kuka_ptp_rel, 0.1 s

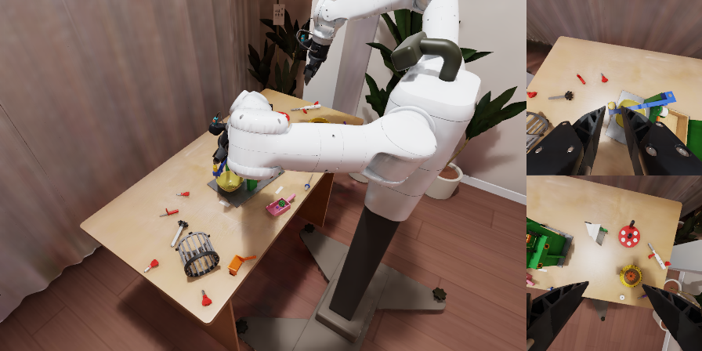R joints 61 -44 -72 -96 145 59 -19, 443 -322 292, 18 0 -98, 16 -99 3, 87. L joints -18 -44 32 -105 -151 7 59, 508 197 189, 49 11 -86, 23 -97 0, 27. Camera -54 745 856, 41 -59 -69, -82 -57 0

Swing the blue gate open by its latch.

L: PTP_REL {A1 0.48, A2 -0.33, A3 0.13, A4 0.60, A5 0.35, A6 -0.02, A7 -0.52}
L: GRIP(25.8)
